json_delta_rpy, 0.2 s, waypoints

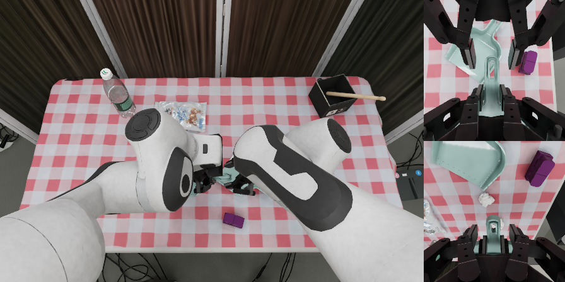R 395 -46 169, -1 55 -84, -100 -2 -1, 46. L 394 7 162, 1 -33 -94, -100 -4 0, 23. Camera 186 -15 890, 39 3 -92, 5 -100 -1

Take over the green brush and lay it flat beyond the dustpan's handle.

{"right": {"position": {"x": 0.7, "y": 4.9, "z": -7.1}, "rotation": {"roll": -0.1, "pitch": 0.0, "yaw": 0.0}, "grip": 0.55}, "left": {"position": {"x": -0.1, "y": 0.1, "z": -0.1}, "grip": 0.00}}
